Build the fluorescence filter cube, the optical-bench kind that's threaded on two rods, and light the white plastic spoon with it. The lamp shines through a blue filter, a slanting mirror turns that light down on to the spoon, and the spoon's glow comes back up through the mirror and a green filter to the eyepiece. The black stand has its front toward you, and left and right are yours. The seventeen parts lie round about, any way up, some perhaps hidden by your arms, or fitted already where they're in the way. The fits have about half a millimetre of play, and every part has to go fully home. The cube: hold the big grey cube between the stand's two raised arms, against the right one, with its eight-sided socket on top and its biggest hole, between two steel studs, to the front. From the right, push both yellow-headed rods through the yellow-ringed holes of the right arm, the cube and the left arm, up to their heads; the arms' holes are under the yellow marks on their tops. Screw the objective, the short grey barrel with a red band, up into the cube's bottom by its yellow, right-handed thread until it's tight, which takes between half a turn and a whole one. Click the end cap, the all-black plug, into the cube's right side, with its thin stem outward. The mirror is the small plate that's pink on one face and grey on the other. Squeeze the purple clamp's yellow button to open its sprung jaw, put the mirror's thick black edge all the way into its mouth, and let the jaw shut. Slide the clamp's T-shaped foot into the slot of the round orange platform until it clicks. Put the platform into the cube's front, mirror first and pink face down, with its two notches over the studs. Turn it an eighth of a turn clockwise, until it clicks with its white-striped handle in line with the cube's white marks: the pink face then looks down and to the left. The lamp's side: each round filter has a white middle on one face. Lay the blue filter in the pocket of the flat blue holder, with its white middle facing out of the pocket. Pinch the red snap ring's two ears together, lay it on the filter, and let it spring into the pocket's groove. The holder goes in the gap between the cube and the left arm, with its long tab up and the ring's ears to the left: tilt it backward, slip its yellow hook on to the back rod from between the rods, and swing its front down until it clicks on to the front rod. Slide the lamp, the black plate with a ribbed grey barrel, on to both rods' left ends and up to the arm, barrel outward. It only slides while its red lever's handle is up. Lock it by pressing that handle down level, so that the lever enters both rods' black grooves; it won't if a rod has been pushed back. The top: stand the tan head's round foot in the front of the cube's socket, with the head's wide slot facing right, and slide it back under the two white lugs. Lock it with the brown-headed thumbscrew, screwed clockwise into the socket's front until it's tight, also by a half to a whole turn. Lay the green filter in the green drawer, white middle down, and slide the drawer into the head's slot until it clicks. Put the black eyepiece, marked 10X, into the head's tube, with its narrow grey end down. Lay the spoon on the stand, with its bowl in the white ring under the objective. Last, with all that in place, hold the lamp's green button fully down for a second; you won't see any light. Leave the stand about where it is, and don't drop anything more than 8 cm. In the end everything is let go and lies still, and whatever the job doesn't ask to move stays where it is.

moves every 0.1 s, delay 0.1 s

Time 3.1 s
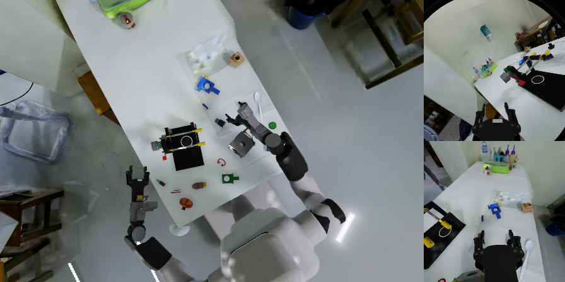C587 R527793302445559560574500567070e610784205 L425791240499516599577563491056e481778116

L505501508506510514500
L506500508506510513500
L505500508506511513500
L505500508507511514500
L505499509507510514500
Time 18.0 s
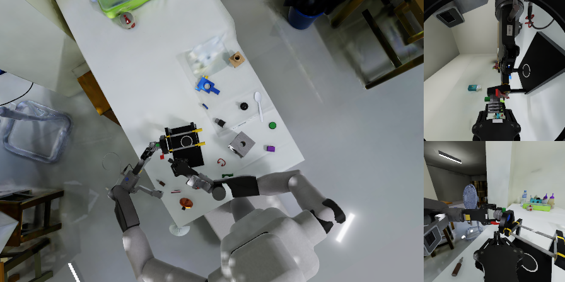C587 R456796247416500555555500584000e590783223 L442789263555500584500600500040e442756149

R507505495 L498500500e495492504
R507504495 L498500500
R507504495 L497500500
R505504495 L497500499
R503503497 L496500499
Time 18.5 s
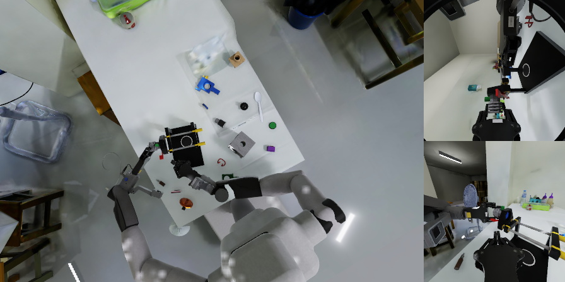C587 R459797245416500555555500584000e592783223 L441789263555500584500600500040e441754150

R502502498 L494500499
R501503499 L492501499
R501503499 L493501499
R501503499 L493500499e496492507
R501503499 L493500499e496492508
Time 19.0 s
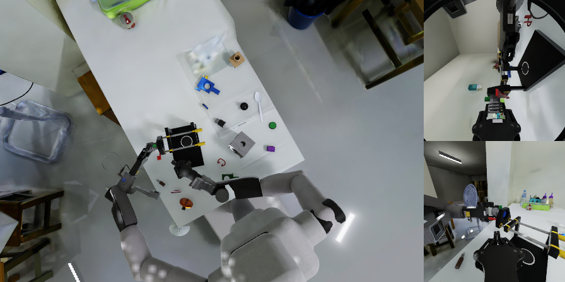C587 R459797245416500555555500584000e592783223 L439789262555500584500600500040e441753151

R501503499 L492501499
R501503498 L492500499
R501503499 L493500499
L493500499
L493499500
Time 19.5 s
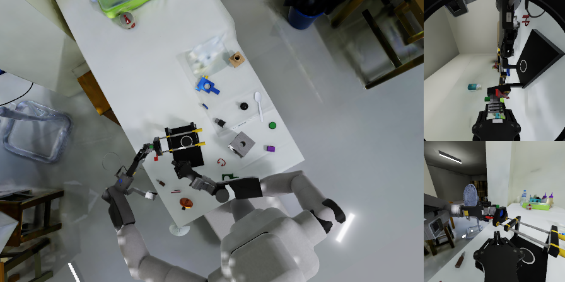C587 R459797245416500555555500584000e592783223 L435790261555501584500600499040e440751154

L493496502
L495496502
L498496502
L500496502
L500496502
